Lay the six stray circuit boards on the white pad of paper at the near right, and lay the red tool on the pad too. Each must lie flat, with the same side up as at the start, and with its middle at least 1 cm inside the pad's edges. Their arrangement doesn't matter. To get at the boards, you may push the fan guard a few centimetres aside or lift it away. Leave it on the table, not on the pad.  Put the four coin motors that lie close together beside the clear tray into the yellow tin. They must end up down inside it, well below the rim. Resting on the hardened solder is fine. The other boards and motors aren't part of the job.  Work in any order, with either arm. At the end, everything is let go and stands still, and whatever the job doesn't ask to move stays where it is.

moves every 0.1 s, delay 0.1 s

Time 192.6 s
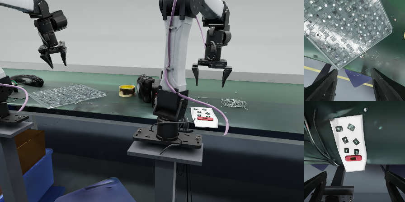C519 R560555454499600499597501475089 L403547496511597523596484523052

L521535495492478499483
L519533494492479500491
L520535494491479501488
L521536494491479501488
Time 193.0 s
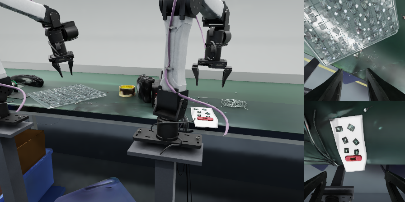C519 R561555454499600500597501475089 L410556495509598516590485540030

L519535493492480501493
L516536492492480501500
L512534492493481501500
L510533493493483501500
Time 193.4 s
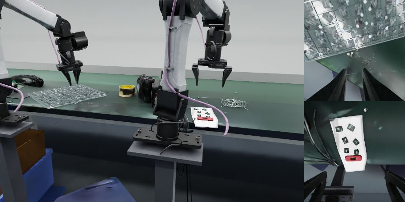C519 R561555454499600500597501475089 L417566494507599511582488556024

L508529493494486501500
L504521494495490501500
L501518494496492501500
L498518493496494502500
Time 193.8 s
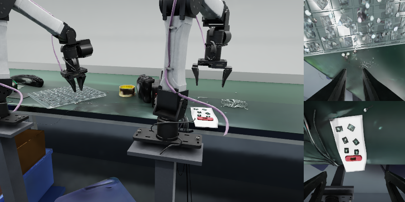C519 R561555454499600500597501475089 L421572494508599509576489564024

L496519492496496503500
L496519491496497503500
L496517492496497503500
L496517492496498503500
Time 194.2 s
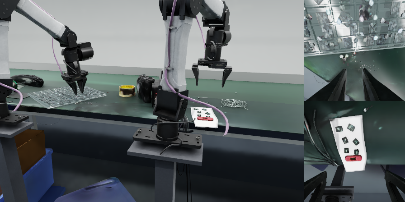C519 R561555454499600500597501475089 L421575494508599508573489567024

L496517492496498503500
L495515491496498504500
L495512492496498504500
L494509492497499504500
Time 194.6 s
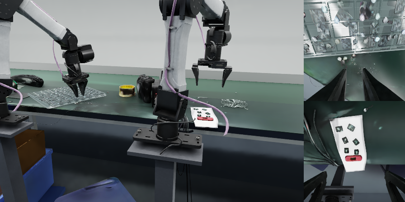C519 R561555454499600500597501475089 L422578494508599508573489568024

L494508492497499504500
L493508492497499504500
L493508491497499504500
L493507492497499504500
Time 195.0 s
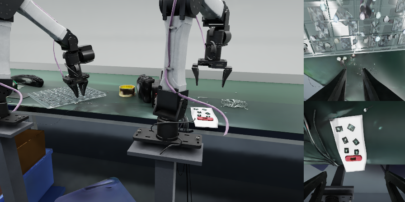C519 R561555454499600500597501475089 L422579494508599508572489568024

L494505494498500503500
L496502497
L496501498
L497500499
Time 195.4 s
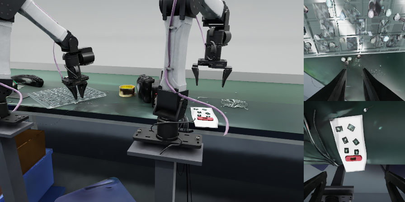C519 R561555454499600500597501475089 L421580492506600506572492569024

hold
hold
hold
hold
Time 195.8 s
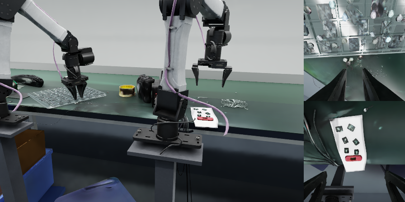C519 R561555454499600500597501475089 L420580492504600505572493569024

L501501499499500500500
L502504497
L502504497
L501506497498500501500
L501507498497500502500
L501508498497499502500
L501507499
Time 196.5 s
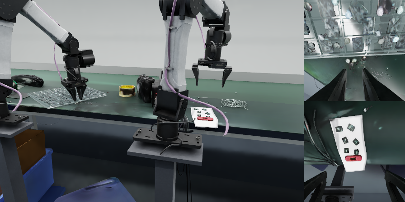C519 R561555454499600500597501475089 L419582491502600503573496568024

L502505500499499501500
L502504500499500500500
L501507499498500501500
L501507499498500501500
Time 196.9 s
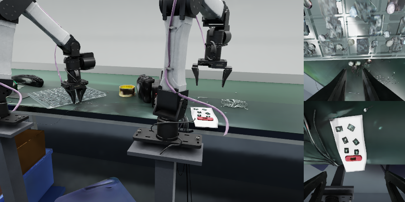C519 R561555454499600500597501475089 L419584490500600501573500569024

L501507499
L501507500498500501500
L500509499498500502500
L500500500500500500500
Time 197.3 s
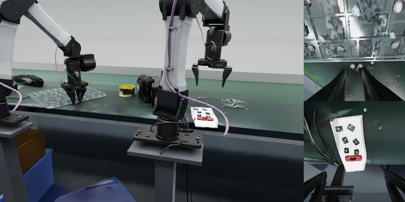C519 R561555454499600500597501475089 L418585489499600499573501569024

hold
L500499500
hold
L500499500500500500495
L500499500500500500495
L500500500500500500490
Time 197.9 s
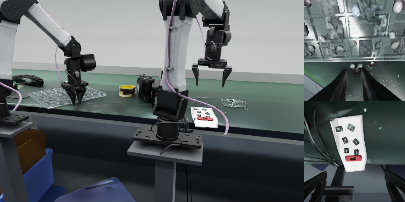C519 R561555454499600500597501475089 L418585489499600499573501569019

L500499500500500500490
L500499500500500500492
L500499500500500500495
L500499500500500500495
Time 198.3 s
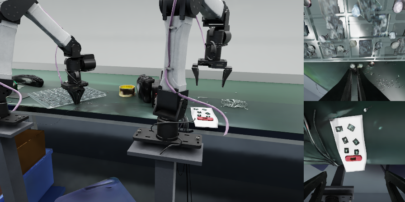C519 R561555454499600500597501475089 L418585489499600499573502569007

L500500500500500500495
L500499500500500500495
L500500500500500500495
L500500500500500500505
L501500501
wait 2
L503491503503500497490
L506483506505500495494
L513470511506500494495
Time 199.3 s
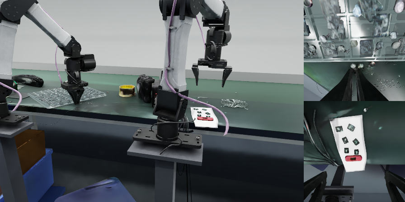C519 R561555454499600500597501475089 L418585489499600500573501569006

L520461515507499493495
L533452524508498491495
L542448530509498490495
L543457530508497490495
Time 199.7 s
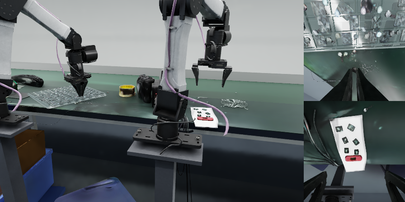C519 R561555454499600500597501475089 L427572496507599508572490568006

L539471527506497492495
L535486523503497494495
L524496515501498497495
L528496518502498495495
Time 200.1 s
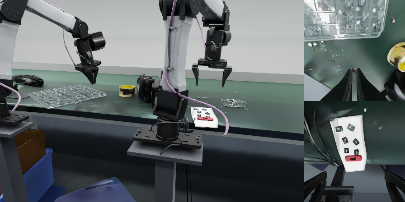C519 R561555454499600500597501475089 L438565504514598514570480569006

L533496521503498494495
L541496527505498492495
L533497522504498493495
L534497523505498492495
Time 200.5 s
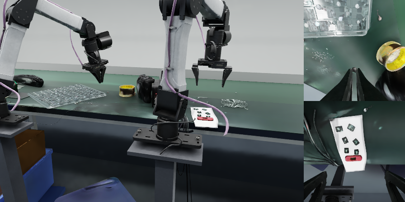C519 R561555454499600500597501475089 L446565509517597516568477569006

L537496526505498491495
L545495531506498490495
L537496525506498491495
L537497524505498491495
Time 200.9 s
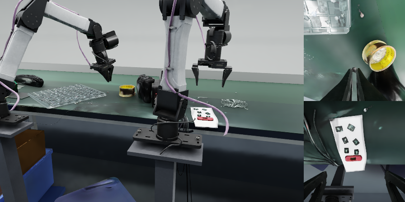C519 R561555454499600500597501475089 L456565516521596520566471569006

L539497525506498491495
L546497532507498490495
L536499524505499492495
L529508521504499493495
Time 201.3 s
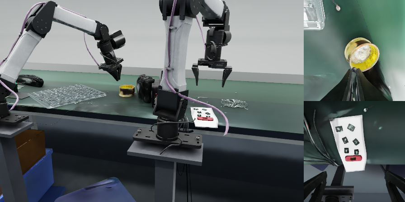C519 R561555454499600500597501475089 L466565522527593524563464569006

L524514519503499495495
L524518520503499495495
L524517519503499495495
L519510515503499495495
